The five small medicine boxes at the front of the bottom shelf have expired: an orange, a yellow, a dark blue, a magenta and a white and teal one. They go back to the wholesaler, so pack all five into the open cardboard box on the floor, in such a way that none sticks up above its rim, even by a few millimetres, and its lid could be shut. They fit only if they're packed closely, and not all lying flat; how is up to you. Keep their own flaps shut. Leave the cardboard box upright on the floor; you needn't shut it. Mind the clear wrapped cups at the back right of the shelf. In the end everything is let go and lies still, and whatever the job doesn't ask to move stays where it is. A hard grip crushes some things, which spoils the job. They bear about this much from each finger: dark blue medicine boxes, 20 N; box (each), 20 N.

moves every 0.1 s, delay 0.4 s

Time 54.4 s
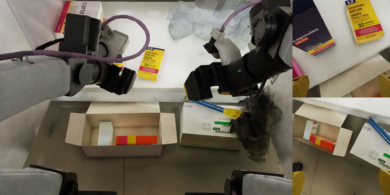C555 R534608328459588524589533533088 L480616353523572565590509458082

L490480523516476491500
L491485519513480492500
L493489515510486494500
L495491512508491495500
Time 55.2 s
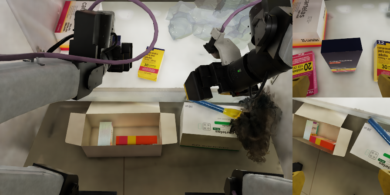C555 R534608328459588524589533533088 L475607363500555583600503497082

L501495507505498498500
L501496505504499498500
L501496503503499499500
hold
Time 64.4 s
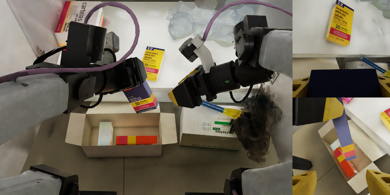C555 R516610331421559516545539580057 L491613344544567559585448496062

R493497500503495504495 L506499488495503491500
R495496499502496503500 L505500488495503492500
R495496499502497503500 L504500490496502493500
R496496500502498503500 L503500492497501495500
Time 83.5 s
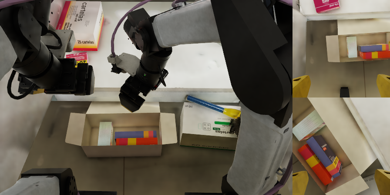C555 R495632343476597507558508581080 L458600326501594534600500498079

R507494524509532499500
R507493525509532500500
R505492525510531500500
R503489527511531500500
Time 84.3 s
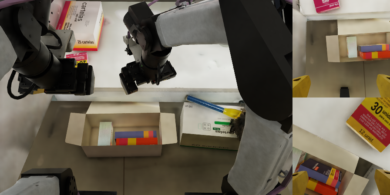C555 R500629351486596525591502542080 L458600326501594534600500498079

R502492525510528499500
R503498520508524498500
R504503516506521497500
R506506514505520497500
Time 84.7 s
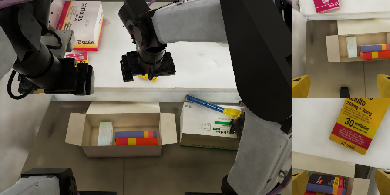C555 R501625357493594535599501517080 L458600326501594534600500498079

R505504515505519497500
R503503513505515497500
R502503512505514497500
R502504511504513497500
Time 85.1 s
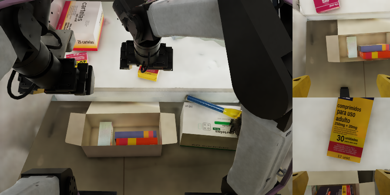C555 R501622362501591541600502494080 L458600326501594534600500498079

R502505510504510497500
R502506509503507496500
R501507507503505496500
R501507507503504496500
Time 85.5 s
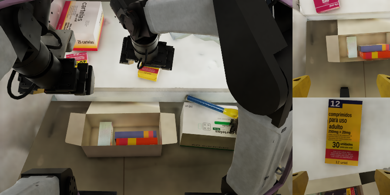C555 R502621364505591542599503483080 L458600326501594534600500498079

R500507507503503496500
R500507507503503496500
R499506506503502497500
R499502506503501499500
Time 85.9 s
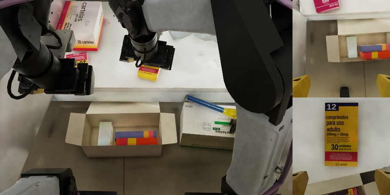C555 R502620364507590542598503478080 L458600326501594534600500498079

R499498506503501500500
R499498504
R499499502
hold
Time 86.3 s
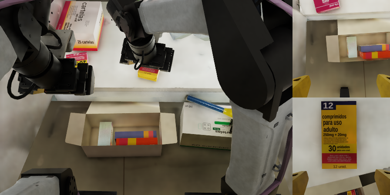C555 R503623365511590543597499476080 L458600326501594534600500498079

hold
hold
R499506502
R498510504501500501500
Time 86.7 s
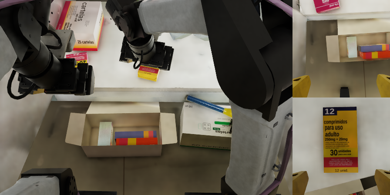C555 R502622366511589545597500476080 L458600326501594534600500498079

R499519507
R500524508
R503526506
R506526503498500499500
R507522502
R507519502
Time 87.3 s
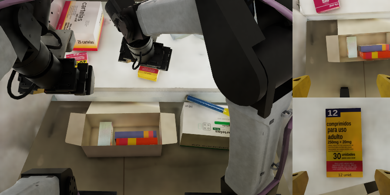C555 R501625369510588547597502476080 L458600326501594534600500498079

R508517501
R508517499497500499500
R507515498497499499500
R507515498497499499500
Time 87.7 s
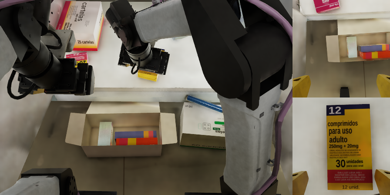C555 R500630370510588547597502475080 L458600326501594534600500498079

R508518499496499499500
R508519498496499499500
R508519497496500499500
R508519496495500499500
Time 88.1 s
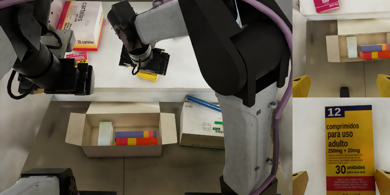C555 R501632372510587547597502475080 L458600326501594534600500498079

R508519495495500499500
R508519495494500499500
R507519495494500499500
R507519494494500499500
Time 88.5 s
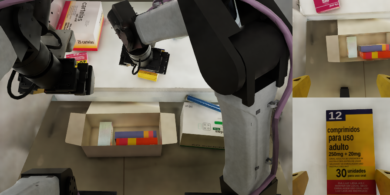C555 R501632373511587549597502475080 L458600326501594534600500498079

R507519493494499500500
R507519493494499500500
R507519493494499500500
R507519493494499500495
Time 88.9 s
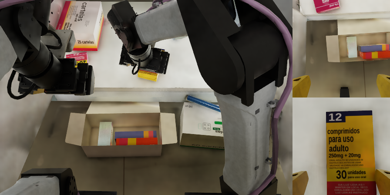C555 R501632373511586549597501475080 L458600326501594534600500498079

R507519492494499500495
R507519492494499500495
R506519492494499500495
R505519492494499500495
R505518492494499500495
R504518492494499500495
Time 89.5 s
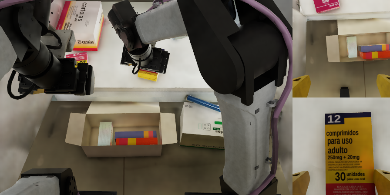C555 R501632373512586549597501475076 L458600326501594534600500498079

R504518491494499500495
R503518491494499501495
R503518491494499501495
R502518491494499501495
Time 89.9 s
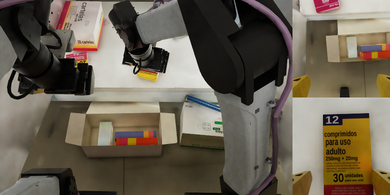C555 R502632374512586549597500475069 L458600326501594534600500498079

R501518490494499501495
R501517490494499501495
R500518490494498501500
R500518490494498501500
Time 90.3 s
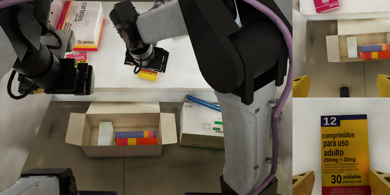C555 R503632374513586549597500474063 L458600326501594534600500498079

R500518490494498501500
R500517490494498502500
R500517490494498502500
R500517490494498502500
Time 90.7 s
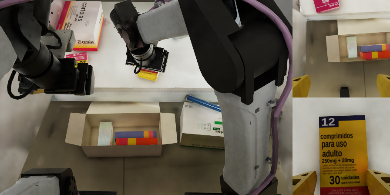C555 R503632374514586549597500474059 L458600326501594534600500498079

R500518490494498502500
R500518490494498502500
R500517490494498502500
R500517490494498502500
R500517490494498502500
R500518490494498502500
R500517490494498502500
R500517490494498502505
R500517490494498502505
R500518489494498501500
R501518489493499501500
R501518489493499501500
R501518489493499501500
R501518489493498501500
R501518489493498501500
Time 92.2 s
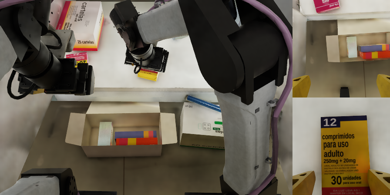C555 R503632374513586550597501474062 L458600326501594534600500498079

R501518489493498501500
R501518489493499501500
R501518489493499501500
R501518489493499501500
R501518489493498501500
R501518489493498501500
R501518489493499501495
R501518489493499501495
R501518489493499501495
R500518489493498501500
R500518489493498501500
R499517489493498501500
R499517489493498501500
R499518489493498501500
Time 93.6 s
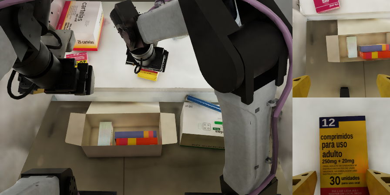C555 R503632374513586550597500474058 L458600326501594534600500498079

R500518489493498501500
R500517489493498501500
R500518489493498501500
R499517489493498501500
R499518489493498501500
R499517489493498501500
R499513489493498501529
R499509488493498501529
R501502486493499500517
R502494485493499499500
R502490486493499500500
R502486489494500500500
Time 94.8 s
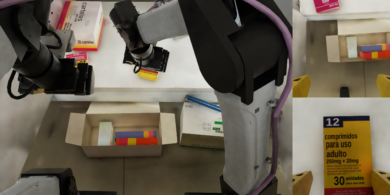C555 R502632375511586550597502475085 L458600326501594534600500498079

R500484494
R499483497
R499486497
R500487497
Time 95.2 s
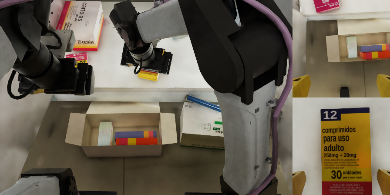C555 R503633372513588545597499475085 L458600326501594534600500498079

R499487498
R499486499
R499486500
R498487501502500502500
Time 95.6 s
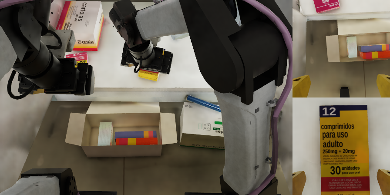C555 R503632371513589543597498475085 L458600326501594534600500498079

R498489502502500502500
R499494502
hold
R501502499
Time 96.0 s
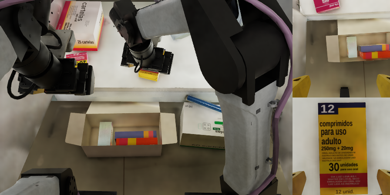C555 R503630370512589543597498475085 L458600326501594534600500498079

R501502500
R501502500
R501502500
R500502500
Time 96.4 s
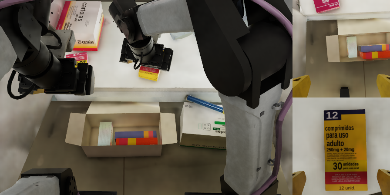C555 R502628371511589544597500475085 L458600326501594534600500498079

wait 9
R501503500
R502504500
R504507500
R505510500
R505515499
R505519498
R504519498
R503519499
R503520499
R503522498
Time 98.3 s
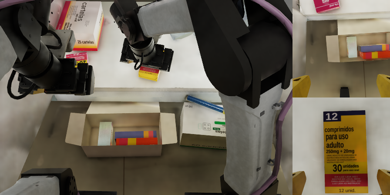C555 R503629371511589545597501475085 L458600326501594534600500498079

R503522497
R503521496
R503520496
R503517496
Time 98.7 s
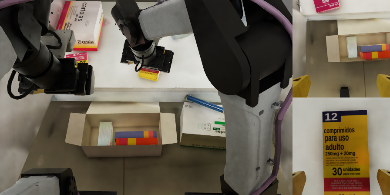C555 R503631372510588546597502475085 L458600326501594534600500498079

R503516496
R503514496
R504514495498499498500
R504514495498499498500
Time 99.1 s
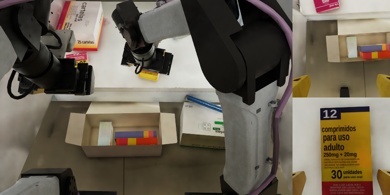C555 R503633372510588546597502475085 L458600326501594534600500498079

R504514495497499498500
R503512496497500498500
R502507498
R501502499
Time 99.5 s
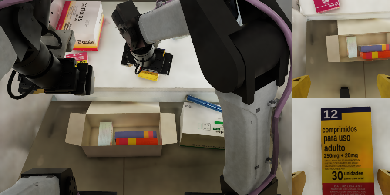C555 R503634372510588546597502475085 L458600326501594534600500498079

hold
hold
R501499500500500500495
R501499500500500500495
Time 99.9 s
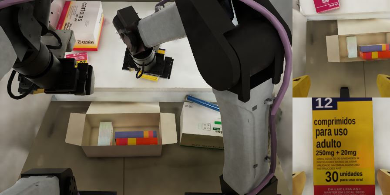C555 R503637371511589544597500475085 L458600326501594534600500498079

R501499500500500500495
R500499500500500500495
R500499499500500500495
R500499499500500500495
R500499499500500500495
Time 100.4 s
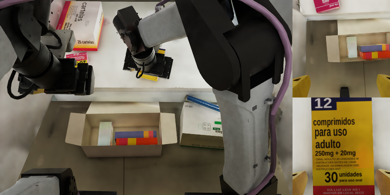C555 R504637371511589544597500475081 L458600326501594534600500498079

R500499500500500500495
R500499500500500500495
R500499499500500500495
R500499500500500500495
